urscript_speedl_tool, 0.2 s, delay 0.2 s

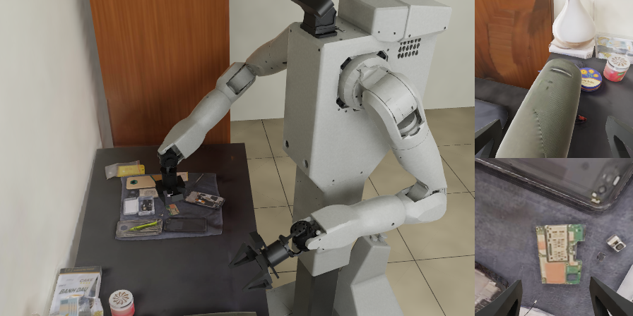R -255 1272 1561, 1 100 1, -93 1 -37, 58. L 6 1061 977, -85 38 -37, -39 1 92, 89. Base. Camera 1306, 0 56 83, 100 0 0

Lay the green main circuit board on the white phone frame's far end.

speedl(in_tool([0.002, 0.000, 0.009, 0.00, 0.00, -0.02]), a=5) # right
rq_move(90) # right
speedl(in_tool([0.000, 0.000, 0.000, 0.00, 0.00, 0.00]), a=5) # left
rq_move(3) # left
set_base([0.000, 0.000, 0.00])
